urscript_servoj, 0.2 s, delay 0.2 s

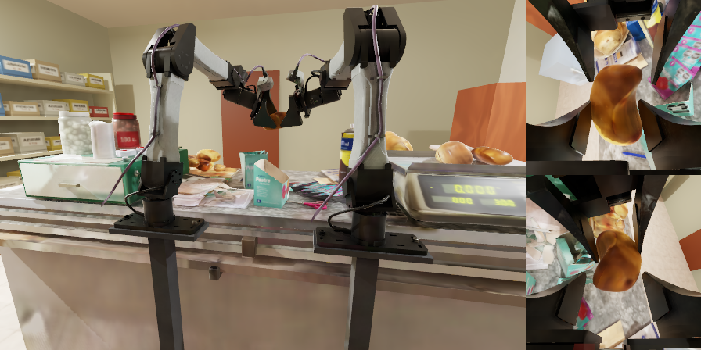R joints 9 98 82 -18 -62 -57, 418 -25 252, 24 93 -26, 90 -11 43, 87. L joints -11 101 89 -29 58 74, 431 18 248, 23 -91 -34, -82 1 -58, 67. Camera -476 -106 243, 96 18 -22, 18 -98 0
servoj([0.1587, 1.7082, 1.4317, -0.3203, -1.0856, -0.9949]) # right
rq_move(1) # right
servoj([-0.1853, 1.7639, 1.5536, -0.4984, 1.0190, 1.2911]) # left
rq_move(58) # left

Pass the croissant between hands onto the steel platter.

servoj([0.1611, 1.7128, 1.4132, -0.2879, -1.0670, -0.9694]) # right
rq_move(0) # right
rq_move(79) # left
